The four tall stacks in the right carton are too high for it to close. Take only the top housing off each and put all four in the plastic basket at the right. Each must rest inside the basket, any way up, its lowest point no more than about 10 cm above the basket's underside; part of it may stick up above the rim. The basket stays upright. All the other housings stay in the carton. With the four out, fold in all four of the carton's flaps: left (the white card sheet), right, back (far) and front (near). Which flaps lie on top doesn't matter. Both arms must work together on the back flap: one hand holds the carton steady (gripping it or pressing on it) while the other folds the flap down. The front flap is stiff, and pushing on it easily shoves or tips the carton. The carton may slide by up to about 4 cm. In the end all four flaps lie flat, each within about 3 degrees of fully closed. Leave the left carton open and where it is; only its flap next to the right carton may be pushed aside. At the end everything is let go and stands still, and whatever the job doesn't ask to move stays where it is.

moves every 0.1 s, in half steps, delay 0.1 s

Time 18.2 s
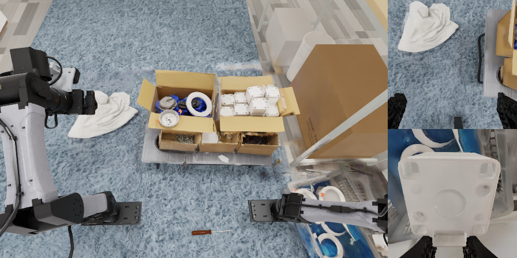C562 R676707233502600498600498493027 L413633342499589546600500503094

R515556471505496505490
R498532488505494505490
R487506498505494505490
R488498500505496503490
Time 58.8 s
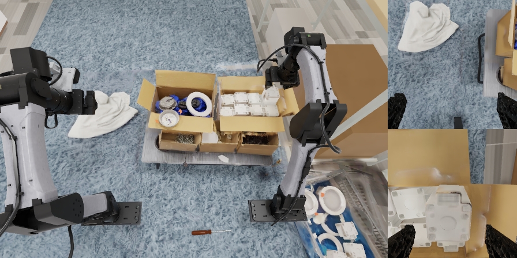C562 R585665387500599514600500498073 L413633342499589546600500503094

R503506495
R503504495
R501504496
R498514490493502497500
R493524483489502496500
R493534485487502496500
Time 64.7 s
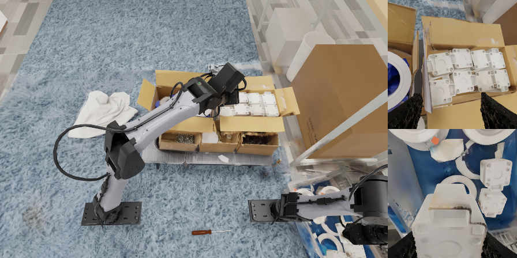C562 R649714254498600501600502500053 L531651368535572560593466487061

R505496493 L505504505
R505496493 L505504505
R504496491 L505504505
R504496491 L505504505
R505496493 L505504505
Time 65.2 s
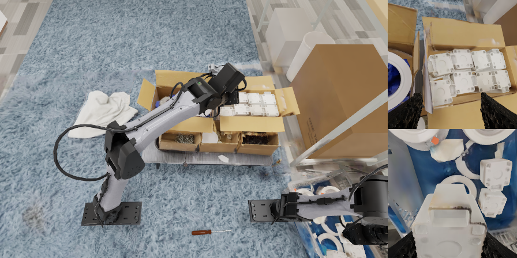C562 R649714254498600501600502500053 L531651368534572560593466487061

R505496493 L507504505
R505496493 L507502505
R504496491 L507502505
R504496491 L505500505
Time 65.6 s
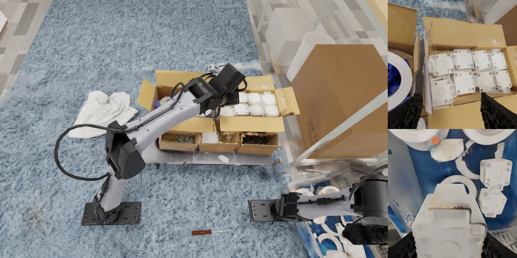C562 R649714254499600501600501500053 L531651369534572561593466487061

R505496493 L505500503
R503496493 L505500503
R503496493 L505500503
R503496493 L505500503
R503546491 L505500503
R504596491 L503500504
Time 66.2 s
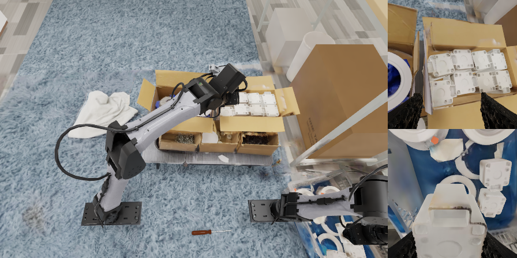C562 R650714253500600500600500501053 L531651369534572561593467487061

R499642492 L503500504
R493658493
R504646491
R518632489496498489490
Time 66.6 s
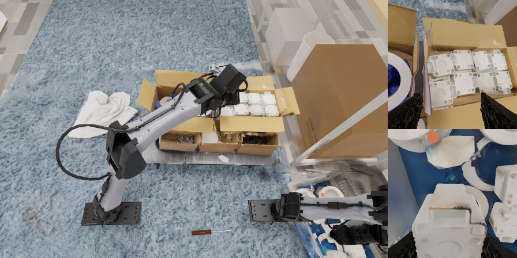C562 R647738254494600501600506501053 L531651369533572561594467488061

R518600489496498489490
R517574491498500490490
R519536491498500490490
R517516491499500492490
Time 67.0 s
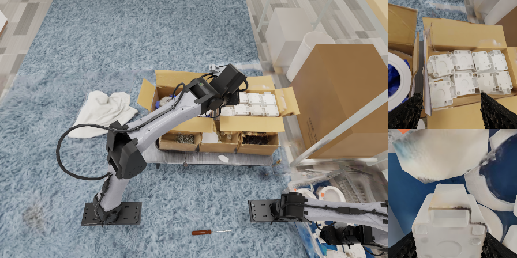C562 R648752253497600500600503501053 L531651369533572561594467488061

R511504494499500494521
R506504497499500496521
R500504498500500498516
R498504498
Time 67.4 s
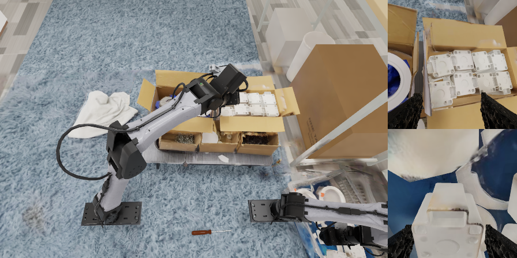C562 R650752252500600499600500501073 L531651369533572561593467488061

R496504501
R494504501
R494448501
R494392501
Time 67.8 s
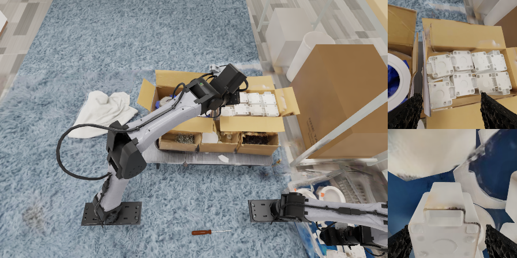C562 R650752252500600499600500501073 L532651369534571561593466488061

R490338502
R481316506
R450328525504496513500
R426342542508494521500
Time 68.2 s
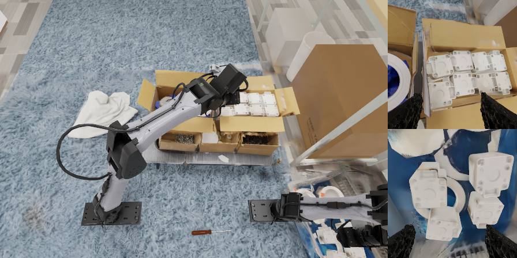C562 R655724251509600497600491501073 L532651369534571561593466488061

R409354567506476523500
R402358587504458522500
R389374607504446520500
R378386612502444520500
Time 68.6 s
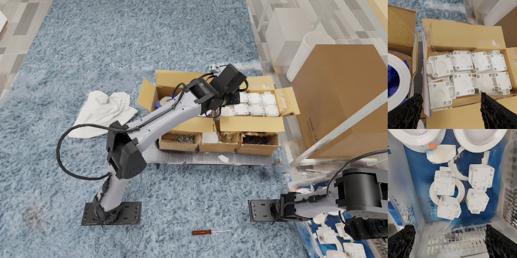C562 R647701262508600499598492517073 L532651369534571561593466488061

R372396611500444520500
R367402609498444521500
R370406601497442519500 L502528500493498497500
R378406591497442515500 L502554498487498494500
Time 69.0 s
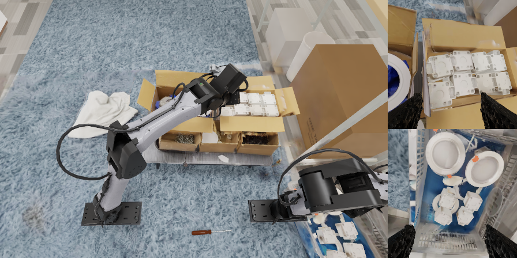C562 R633684282506600502586494550073 L532651369534571562593466488061

R384412578496440511500 L502572498483500495500
R389420569496440509500 L499584494479502498500
R391430562495440507500 L501554494485504497500
R397438557495440505500 L500534498489502496500
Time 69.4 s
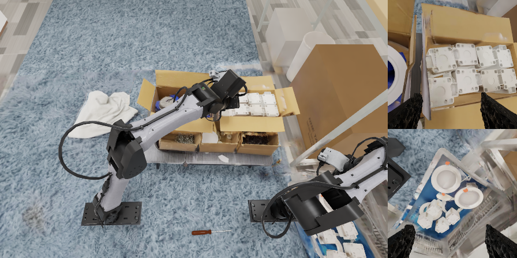C562 R618671299506600505560492580073 L533659368534574558593464490061

R400446555496440503500 L532512496490506490500
R404452552500440500500 L563500491489512482500
R410460551502440498500 L577518488487512482500
R416464552504440497500 L572538481483512485500
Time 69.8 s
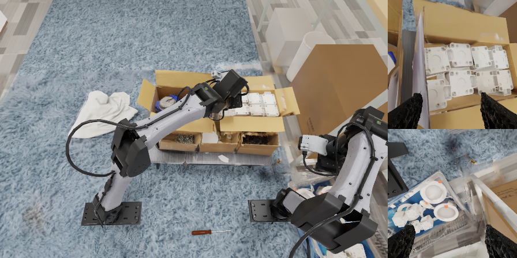C562 R604664312504599509523490597073 L539659370539572557591459490061

R436472560509446496500 L558562473482512489500
R456478569513450496500 L550578473482512491500
R484488580532470498508 L530586476482510491500
R504488599555486502508 L515596479484510491500
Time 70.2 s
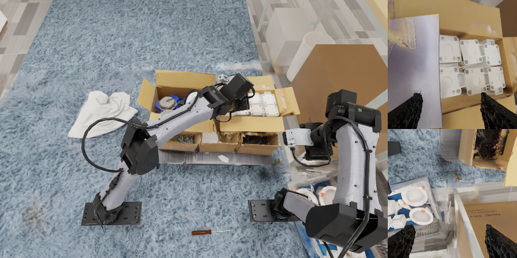C562 R595661321503599514496486599077 L546667369544573553588454490061

R523490614574496505511 L499598474480508500500
R534492622583500507507 L489584472479508506500
R538494629587500507511 L479582463474506515500
R537492638592500506507 L472596456471506519500
